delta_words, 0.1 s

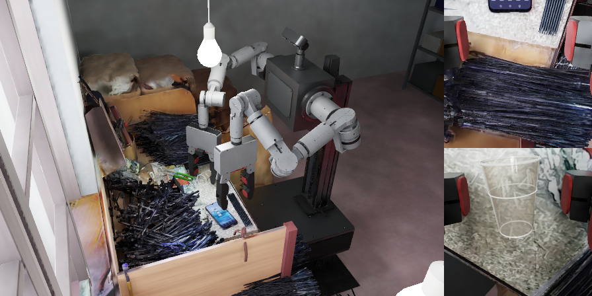R -92 1261 1583, -2 100 -3, -86 0 51, 106. L 57 1121 1249, 1 100 -3, 88 0 48, 106. Camera 1288, 0 56 83, 100 0 0

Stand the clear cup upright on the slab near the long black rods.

R left 1 down 8 near 1 ccw 1 L right 0
